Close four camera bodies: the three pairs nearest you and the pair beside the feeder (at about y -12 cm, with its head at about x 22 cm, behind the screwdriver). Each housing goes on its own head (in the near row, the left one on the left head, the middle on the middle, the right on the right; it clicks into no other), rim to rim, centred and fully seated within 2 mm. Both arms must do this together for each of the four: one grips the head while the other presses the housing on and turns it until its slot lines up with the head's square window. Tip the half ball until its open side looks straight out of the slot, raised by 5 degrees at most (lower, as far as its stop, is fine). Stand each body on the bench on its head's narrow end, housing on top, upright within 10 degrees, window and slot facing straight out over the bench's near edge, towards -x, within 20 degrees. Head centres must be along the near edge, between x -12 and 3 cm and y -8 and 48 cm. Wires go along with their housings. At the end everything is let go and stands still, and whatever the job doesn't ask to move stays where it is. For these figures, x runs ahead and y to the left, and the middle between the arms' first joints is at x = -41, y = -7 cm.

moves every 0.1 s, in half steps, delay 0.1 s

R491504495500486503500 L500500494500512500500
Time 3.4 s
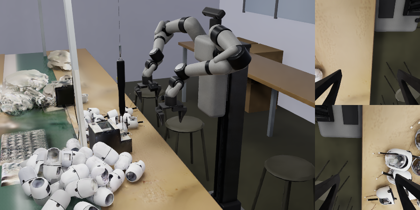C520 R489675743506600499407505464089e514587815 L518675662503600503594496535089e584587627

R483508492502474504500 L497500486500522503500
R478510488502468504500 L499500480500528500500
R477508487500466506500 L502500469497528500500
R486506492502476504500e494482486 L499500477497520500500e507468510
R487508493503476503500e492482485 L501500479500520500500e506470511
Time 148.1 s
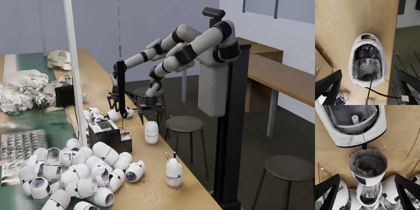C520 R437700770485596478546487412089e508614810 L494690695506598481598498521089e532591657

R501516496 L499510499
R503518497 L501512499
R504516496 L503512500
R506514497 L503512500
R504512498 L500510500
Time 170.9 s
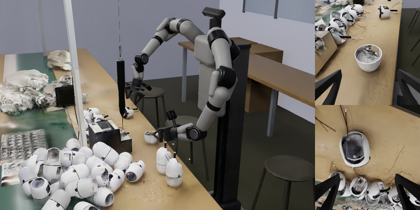C520 R462687777469595491559512420089e523583822 L505696682438530572577508563089e571610631

R501504517502492510500 L496512521513490498500
R499504516502494510500 L496512513510490498500
R500504514502494507500 L495510511508492500500
R502502510502494504500 L496504507507494501500
R503504506 L497506503
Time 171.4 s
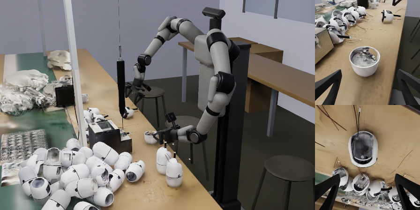C520 R461688780462592491563518424089e525582823 L504699687434526571573501568089e571616632

R502508504 L496508499
R502510504499498501500 L494510500
R499510504 L497508506
R500510506 L499506504
R500510506501498501500 L499506501
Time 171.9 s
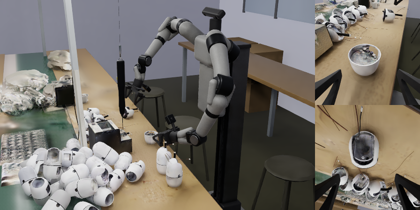C520 R460689781461592490563519425089e525582823 L504702687433525570572501569089e570619633

R500508503 L499506501
R500508503 L499506501
R500510506 L499504504
R499510504501498501500 L500506503
R500508500 L499506504
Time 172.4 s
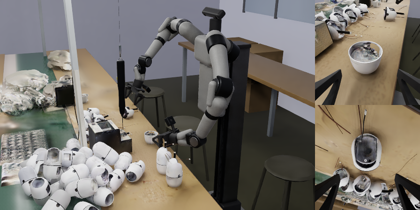C520 R460690782460591491563520425089e525582823 L503704687433525569572501570089e569621634

R500508500 L499506504
R499510501500498503500 L500506506
R500510503 L502506504
R501508501 L502504504
R500506503
